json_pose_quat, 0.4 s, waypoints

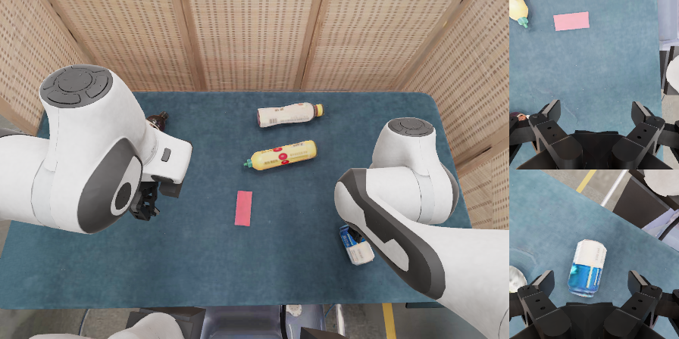R 350 -242 168, -33 -17 -93, -64 77 9, 85. L 325 244 313, -3 1 -100, -100 2 3, 85. Camera 170 36 888, 37 4 -93, 16 -99 2
{"right": {"position": [0.350, -0.242, 0.168], "rotation": [0.187, 0.341, -0.921, 0.021], "gripper": 0.085}, "left": {"position": [0.325, 0.244, 0.313], "rotation": [0.006, 0.699, -0.715, -0.012], "gripper": 0.085}}

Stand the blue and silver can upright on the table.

{"right": {"position": [0.352, -0.244, 0.054], "rotation": [0.252, 0.218, -0.941, 0.056]}}
